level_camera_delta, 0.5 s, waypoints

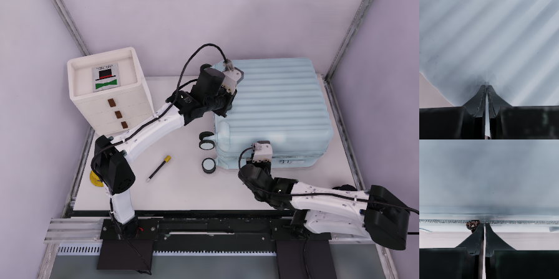R 136 846 421, 0 34 94, 100 -5 1, 0. L 42 705 568, 57 56 60, 72 0 -69, 0. Camera 971, -3 85 52, 100 4 0

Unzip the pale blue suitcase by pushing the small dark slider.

R470497499499495508500 L493527490492501508500
